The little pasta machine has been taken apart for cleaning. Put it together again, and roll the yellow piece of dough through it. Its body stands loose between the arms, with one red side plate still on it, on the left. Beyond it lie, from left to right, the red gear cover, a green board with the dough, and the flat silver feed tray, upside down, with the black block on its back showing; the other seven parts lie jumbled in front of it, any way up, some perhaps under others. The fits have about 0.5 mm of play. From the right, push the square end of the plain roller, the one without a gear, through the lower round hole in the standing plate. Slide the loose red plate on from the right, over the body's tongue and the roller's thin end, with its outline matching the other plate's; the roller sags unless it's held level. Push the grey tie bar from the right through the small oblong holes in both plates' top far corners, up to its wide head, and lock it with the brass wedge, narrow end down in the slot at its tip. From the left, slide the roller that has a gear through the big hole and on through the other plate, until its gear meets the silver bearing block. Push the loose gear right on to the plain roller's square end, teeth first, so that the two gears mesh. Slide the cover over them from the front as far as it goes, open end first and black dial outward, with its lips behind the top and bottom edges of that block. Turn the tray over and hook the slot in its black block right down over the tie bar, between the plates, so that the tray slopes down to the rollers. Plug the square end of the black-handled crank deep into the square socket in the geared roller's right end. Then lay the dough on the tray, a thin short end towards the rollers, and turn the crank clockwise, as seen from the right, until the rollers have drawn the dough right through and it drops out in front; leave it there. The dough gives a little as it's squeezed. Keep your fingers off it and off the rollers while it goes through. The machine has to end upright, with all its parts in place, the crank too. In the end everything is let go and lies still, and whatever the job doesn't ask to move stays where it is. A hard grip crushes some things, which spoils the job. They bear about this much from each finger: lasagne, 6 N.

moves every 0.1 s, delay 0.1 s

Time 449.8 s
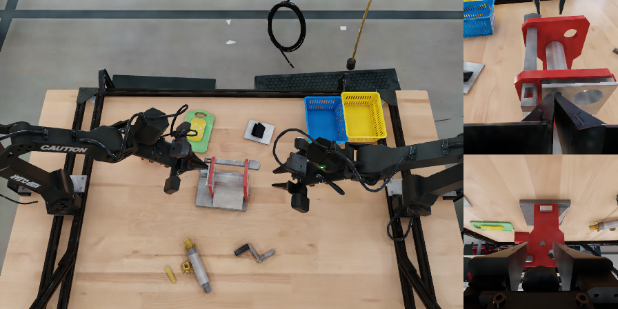C567 R520730330424564509489501401033 L478727336584553490488501401000

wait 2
R498502500
R491508500501500502500
R482516500
R477522499500500503500
R476526499500500504500
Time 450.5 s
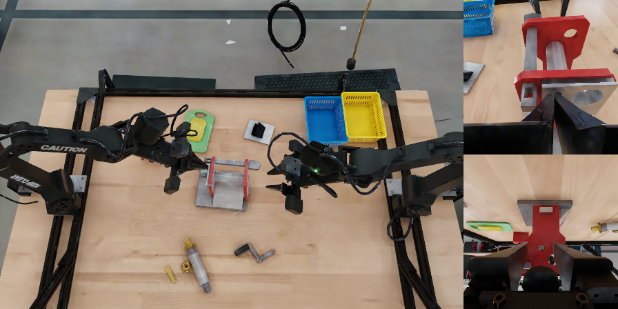C567 R516734330422562510489501401033 L478727336584553490488501401000

R477529497500500504500
R481528497500500504500
R487523498
R493514499
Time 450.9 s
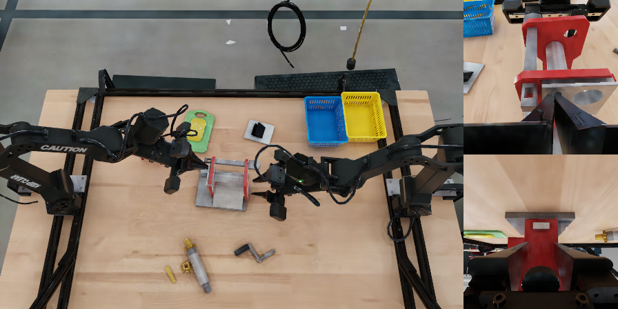C567 R507745329419558510489501401033 L478727336584553490488501401000

R498507499
hold
hold
hold
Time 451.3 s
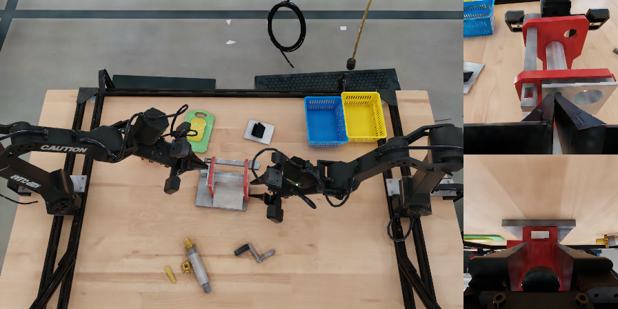C567 R506748328419558510488501401033 L478727336584553490488501401000

hold
R499500500
R497500501
R496500501
R498500500
R498500500
R497499500
